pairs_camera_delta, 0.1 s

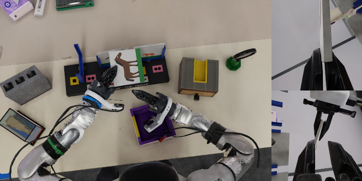R 0 6 820, -89 -43 -17, 16 6 -98, 19. L -64 -65 802, 50 -82 27, -46 2 89, 5. Camera 958, 0 -28 -96

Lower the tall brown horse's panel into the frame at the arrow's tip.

R: position x=-1 y=+1 z=+0 rotation rx=-0.2 ry=-0.1 rz=-0.2 grip=+2 | L: position x=-26 y=-20 z=+0 rotation rx=-5.2 ry=-10.5 rz=+1.5 grip=-5
